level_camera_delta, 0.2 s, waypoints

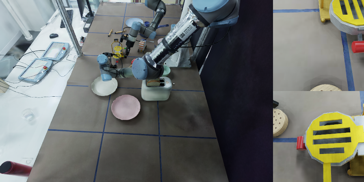R -98 954 1082, -34 91 -23, -1 24 97, 35. L -237 990 950, 3 85 52, 100 0 -6, 78. Camera 1008, 1 82 57, 100 -1 0

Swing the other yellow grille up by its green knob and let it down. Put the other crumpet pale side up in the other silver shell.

R499500499 L500500501500500500499
